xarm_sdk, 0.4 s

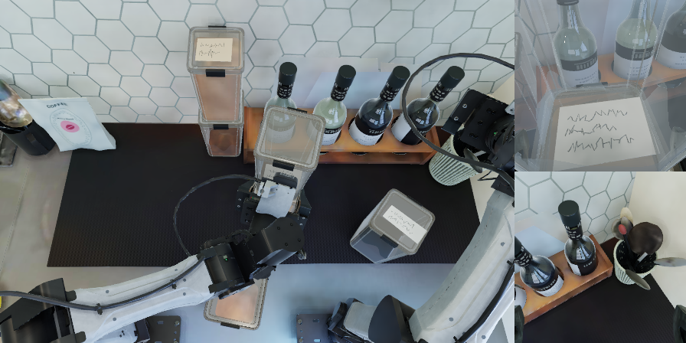R 297 -401 423, 66 -38 -64, -50 -87 0, 98. L 266 -78 224, 90 -27 -34, -29 -96 0, 91. Camera 5 -6 881, 41 -4 -91, -1 -100 4
right.set_servo_cartesian([297.3, -400.5, 423.5, 179.9, -49.9, -30.0])
right.set_gripper_position(850)
left.set_servo_cartesian([266.0, -77.6, 223.8, -179.2, -70.3, -17.5])
left.set_gripper_position(792)

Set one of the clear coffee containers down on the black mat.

right.set_servo_cartesian([297.3, -400.4, 423.5, 179.9, -49.9, -29.9])
left.set_servo_cartesian([268.0, -76.1, 226.6, -178.5, -70.4, -17.1])
left.set_gripper_position(596)
